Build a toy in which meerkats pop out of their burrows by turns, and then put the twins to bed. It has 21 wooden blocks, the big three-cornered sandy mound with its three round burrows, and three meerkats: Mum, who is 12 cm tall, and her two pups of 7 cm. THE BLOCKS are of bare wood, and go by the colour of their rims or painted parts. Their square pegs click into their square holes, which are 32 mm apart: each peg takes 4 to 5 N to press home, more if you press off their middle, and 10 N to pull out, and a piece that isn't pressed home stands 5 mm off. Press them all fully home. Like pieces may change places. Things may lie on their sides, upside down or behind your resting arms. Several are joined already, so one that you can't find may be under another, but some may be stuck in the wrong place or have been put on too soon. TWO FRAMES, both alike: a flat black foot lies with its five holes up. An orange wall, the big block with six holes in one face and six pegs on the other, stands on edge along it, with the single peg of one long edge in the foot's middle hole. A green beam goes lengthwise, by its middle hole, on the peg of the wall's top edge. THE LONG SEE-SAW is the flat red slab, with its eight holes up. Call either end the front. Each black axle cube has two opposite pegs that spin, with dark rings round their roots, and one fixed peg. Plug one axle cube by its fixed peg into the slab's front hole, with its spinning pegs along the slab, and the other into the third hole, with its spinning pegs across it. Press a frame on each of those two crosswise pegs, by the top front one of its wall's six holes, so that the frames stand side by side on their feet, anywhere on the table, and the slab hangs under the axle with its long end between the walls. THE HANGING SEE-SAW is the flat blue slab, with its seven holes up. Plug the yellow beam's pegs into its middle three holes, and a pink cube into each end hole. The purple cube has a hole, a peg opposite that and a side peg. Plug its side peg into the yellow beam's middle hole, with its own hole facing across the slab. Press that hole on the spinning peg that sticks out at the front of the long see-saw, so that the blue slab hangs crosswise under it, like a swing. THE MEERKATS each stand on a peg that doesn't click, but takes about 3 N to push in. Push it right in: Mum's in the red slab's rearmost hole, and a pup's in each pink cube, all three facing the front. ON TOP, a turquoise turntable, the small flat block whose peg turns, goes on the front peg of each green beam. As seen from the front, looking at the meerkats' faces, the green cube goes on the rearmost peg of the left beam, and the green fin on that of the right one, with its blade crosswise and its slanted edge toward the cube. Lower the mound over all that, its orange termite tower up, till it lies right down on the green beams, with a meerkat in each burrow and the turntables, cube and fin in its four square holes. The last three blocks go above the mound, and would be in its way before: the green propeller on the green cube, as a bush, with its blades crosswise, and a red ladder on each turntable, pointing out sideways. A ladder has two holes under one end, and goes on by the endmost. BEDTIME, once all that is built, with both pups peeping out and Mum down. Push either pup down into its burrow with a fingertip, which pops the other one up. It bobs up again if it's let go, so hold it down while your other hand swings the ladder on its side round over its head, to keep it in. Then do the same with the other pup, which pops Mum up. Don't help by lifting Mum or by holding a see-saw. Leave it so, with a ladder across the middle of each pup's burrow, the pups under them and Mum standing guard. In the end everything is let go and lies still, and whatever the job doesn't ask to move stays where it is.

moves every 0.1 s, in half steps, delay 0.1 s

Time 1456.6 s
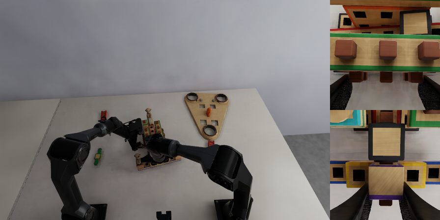C553 R491704328499599511597499524031 L467709361550586511524498403077

R481492543516496509490 L516502450485520497490
R482490542516498509490 L517502448485520497490
R482490542515498511490 L517502448485520497490
R482490542515498511490 L519502447485520497490
R482490542515498511490 L519502447485520497490
R482490542515498511490 L519502447485520497490
R482490542515498511490 L519502447485520497490
R482490542515498511490 L519502447485520497490
R482490542515498511490 L519502447485520497490
R482490542515498511490 L519502447485520497490
R482490542515498511490 L519504447485520497490
R482490542515498511490 L519504447485520497490
R500500500500500500490 L500500500500500500490
hold
R499500504 L502500494
R499500504 L502500494
R499500504 L502500494
R499500504 L502500494
R499500504 L502500494
R499500504 L502500494
R499500504 L501500496
R503498492491502499490 L498500506502498501490
R504498484485502497490 L495498514504496501490
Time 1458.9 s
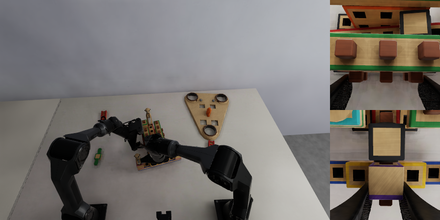C553 R491704328499599512597498525031 L467709361550586511524498403077

R506498477481504496490 L494498518506494502490
R508500471482502494490 L492498524509492501490
R509502467485502494490 L490498527509490501490
R511502461485504494490 L488498533510488503490
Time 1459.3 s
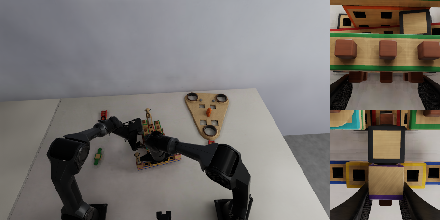C553 R491703328499600507597499525031 L467709361550586511524498403077

R511504461485502494490 L488498533510488503490
R511504464487502493490 L487498532510488503490
R510504463487502493490 L487498532510488503490
R508504469489500495490 L489498529509490501490
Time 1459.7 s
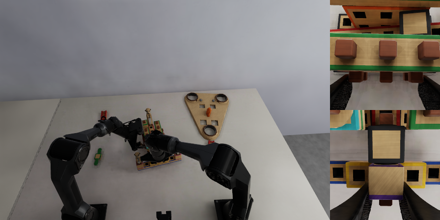C553 R491703328499600506597499524031 L467709361550586511524498403077

R507504473492500494490 L490500525506492502490
R507504473492500494490 L490500525508492503490
R507504473491500496490 L490500525509492501490
R507504473491500496490 L490500525509492501490
R507504473491500496490 L490500525509492501490
R507504473491502496490 L490500525509492501490
R507504473491502496490 L490500525509492501490
R508504476492502494490 L490500525509492501490
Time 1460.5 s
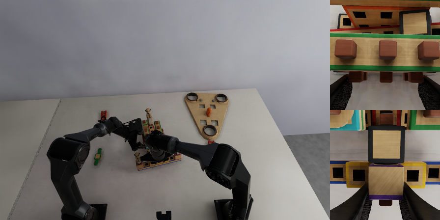C553 R491703328499600505597499524031 L467709361550586510524498403077

R508504476494502495490 L489498526508492503490
R508504476494502495490 L489500526508490503490
R508504476494500495490 L490498527509490501490
R508504476494500495490 L490498527509492501490
R508504476494500495490 L489500526509492501490
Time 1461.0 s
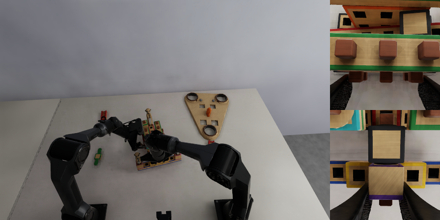C553 R491703328499600505597499524031 L467709361550586510524498403077

R508504476494502495490 L489498526509492501490
R508504476494502495490 L489500526509492501490
R508504476494500495490 L490500527509492501490
R508504476494500495490 L489498526509492501490
R506504482495500496490 L492500521506494502490
R505502486497500498490 L494500515504496501490
R501502491500500500490 L496500509503498500490
R501500496503500500490 L498502503502500501490
R500500500504500501490 L498502499500502500490
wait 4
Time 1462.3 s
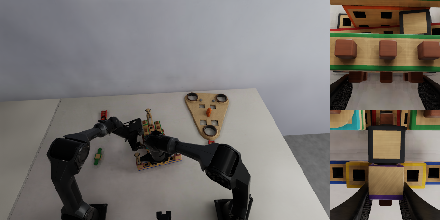C553 R491703328500600506597499524031 L467709360550586510524498403077

hold
hold
hold
hold
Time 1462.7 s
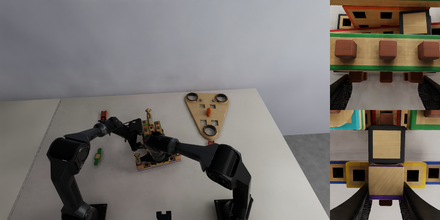C553 R491703327499600507597499524031 L467709360550586510523498403077

hold
R500498503500500500520 L501500498
R500500503500500500520
R500500503500500500516
R510508483494502495500 L496500509502492501490
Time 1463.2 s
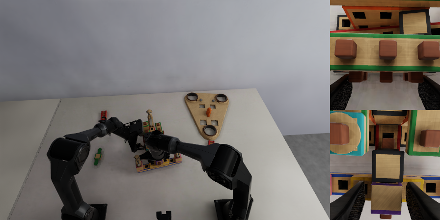C553 R489701331495599512597502524049 L468709358551586507518497402077

R515514472490502490500 L494500515502488501490
R518514468488502489500 L493500517502488501490
R519516467487500488500 L493500517502488501490
R517516466485500489500 L493500517502488501490
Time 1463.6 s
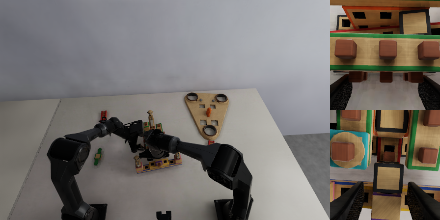C553 R488701332494599514597503525050 L469709358551586506517497402077

R517516466485502489500 L493500517502488501490
R517516466485502489500 L493500517502488501490
R517516466485502489500 L493500517502488501490
R517516466485502489500 L491500516502490501490
R517516466485502489500 L491500516502490501490
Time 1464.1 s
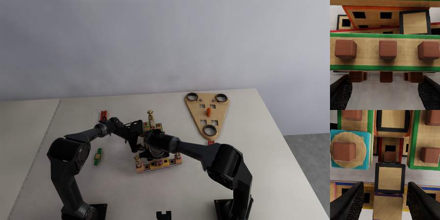C553 R488701332494599514597503525050 L469709358551586506518496402077

R517516466485502489500 L491500516502492501490
R517514470488502489500 L491500516503492502490
R515514476491500491500 L491500516503492502490
R512512484495500494500 L491500516503492502490
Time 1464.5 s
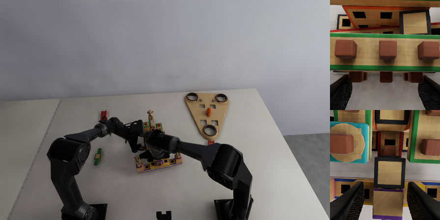C553 R489701331495599511597502523050 L469709358551586506519496402077

R508512486496500495500 L491502516503492502490
R505510486495500496500 L491500516504492501490
R504508488495500496500 L491500516504494501490
R505510489496498495500 L491502516504494501490
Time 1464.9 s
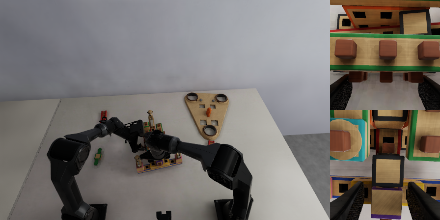C553 R490701330496599510597502523050 L469708358551586506519496402077

R505508489 L491502516504494501490
R505508489 L491502516504494501490
R505508489 L491502516504494501490
R505508489 L491502516504494501490
R505508489 L491500516504494501490
R504508491 L493500513503494502490
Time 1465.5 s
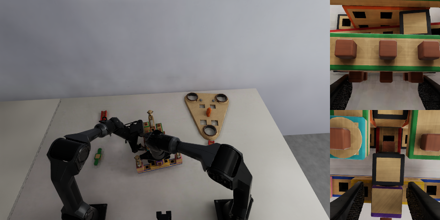C553 R490701330496599510597501523050 L469708358551586506519496402077

R505508494 L493500513503494502490
R505508494 L493500513503494502490
R504508495 L493500513502494501490
R504506495 L493500513502494501490
R504506495 L493500513503494502490
R504506495 L493500513503494502490
R504506495 L493500513502494501490
R504506495 L493500513502494501490
R504506495 L493500513503494502490
R504506495 L493500513503494502490
R504504495 L493500513502494501490
R502504497 L493500513502494501490
R502502497 L493500513503494502490
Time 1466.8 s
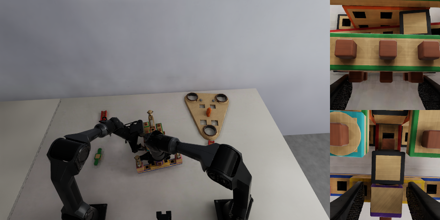C553 R490702329498600509597500524050 L469709358551586506519496402077

L493500513503494502490
L493500513502494501490
L493500513502494501523
L493500513503494502523
L493500513503496502518
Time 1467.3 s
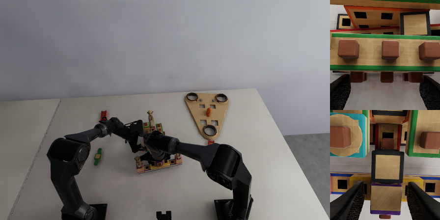C553 R490702329498600509597500524050 L469709358551586506520496402081

L493500513
L493500513506500502500
L493500513506500502500
L493502513506500502500
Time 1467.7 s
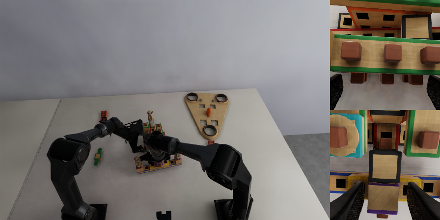C553 R490702329498600509597500524050 L469708358551586506522494403099

L493502513506502502500
L493502513508502503500
L492502511508502503500
L491502513506500502500
L491502513506500502500
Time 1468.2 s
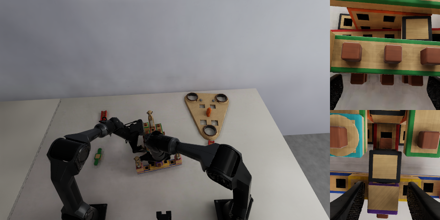C553 R490702329498600509597500524050 L469708358552585507522494403099

L491502513506502505500
L492502511506502505500
L491502513506502505500
L491502513508502503500
L492502511508502503500
L491502513506502505500
L491502513506502505500
L491502513506502505500
L486494512508502503500
L482486512508502503500
L474474509506502505500
L469464505506502505500
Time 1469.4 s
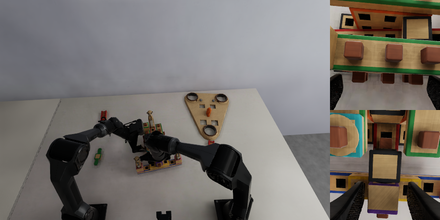C553 R490702329498600509597500524050 L468707358552585507523494403099

L469460502506504505500
L469458502506504505500
L470464503505504504500
L474470506505504504500
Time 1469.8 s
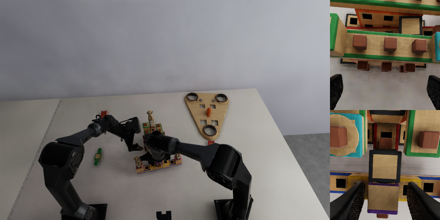C553 R490702329498600509597500524050 L465701357552585507523494403099

L481480509506504505500
L487488511506504505500
L489492512508504503500
L491494513508502503500
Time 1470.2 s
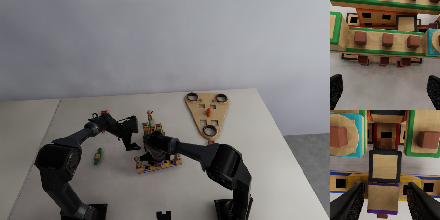C553 R490702329498600509597500524050 L463699356552585506523493403099

L491494513508502503500
L491494513508502503500
L492494511508504503500
L492496511508504503500
L493496513508504503500
L493496513506502505500
L492496511506502505500
L493496513508504503500
L492496514508504503500
L492494514509504504500
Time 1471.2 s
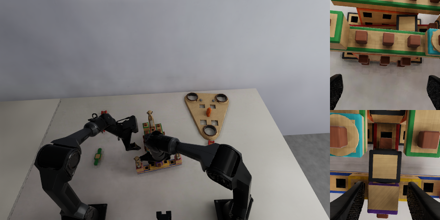C553 R490702329498600509597500524050 L463698356552585507524493403099

L491494516509502504500
L491494516509502504500
L491494516509502504500
L491494516509502504500
L491496516509502504500
L491496516509502504500
L491496516509502504500
L491496516509502504500
L491496516509502504500
L492496514508502503500
L495496511506502502500
L497498508
L498498506
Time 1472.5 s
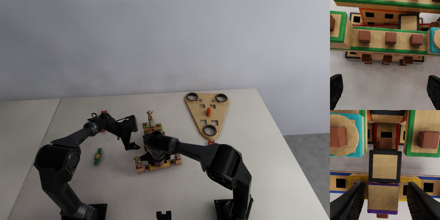C553 R490702329498600509597500524050 L462698357551586508523495403099

L498498506
L498498506
L496498505
L496500505
L498500503
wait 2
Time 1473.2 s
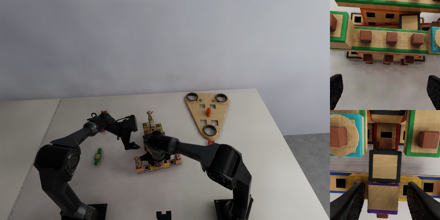C553 R490702329498600509597500524050 L462698357551586508523496403099

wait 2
R499490502500500503500
R498482499502500504500
R498466499504500508500
R498454499506500509500
R498448499507500510500
R501446498507500510500
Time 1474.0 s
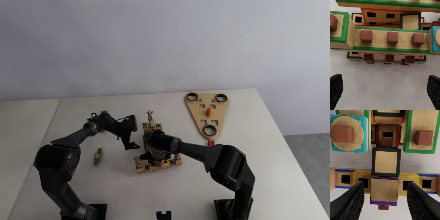C553 R490698329495599510597502524050 L462698358551586509522496403099

R501452498507500510500
R503460500506502509500
R503474500504502505500
R502486501
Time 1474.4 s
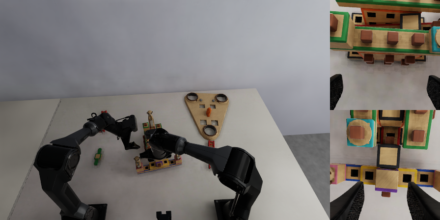C553 R490692328490599513597507524050 L462698358551586509522496403099

R502492501
R500492503
R500492503
R500492503
R500492503
R500492503
R499494502
R499494502
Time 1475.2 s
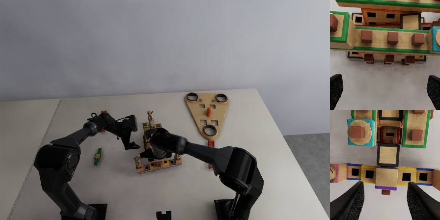C553 R490691328490599513597507524050 L462698358551586509522496403099

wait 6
R500500500
R501500498
hold
hold
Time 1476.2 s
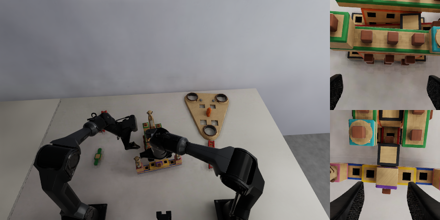C553 R490690328489598514597507524050 L462698358551586509522496403099

hold
R501504498
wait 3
R492482511502500504500 L490484503503498502500
R479462522505498511500 L479470505506496502500
R468428538512498518500 L460444508513492502500
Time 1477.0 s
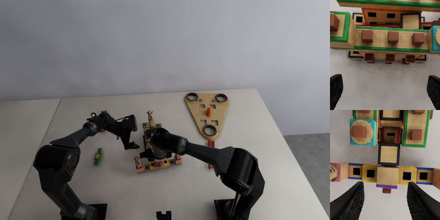C553 R489689328488598515597508524050 L461697358550586510522498403099

R461404548517498524500 L448428507516488502500
R475392559519498526500 L438416500518486503500
R492390566520496524500 L435414491516486504500
R525420565517496514500 L438426483514488505500
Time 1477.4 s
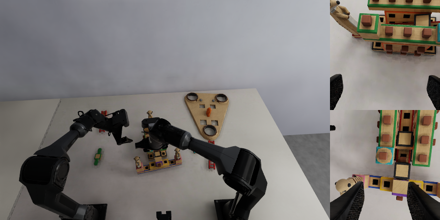C553 R484675335477595523595517526050 L452684361548584525529511405099

R551450559514496505500 L445436480511488505500
R563470550508498499500 L452448478506490505500
R572494540505498494500 L456454476506490505500
R578510532501498488500 L459456475506490505500
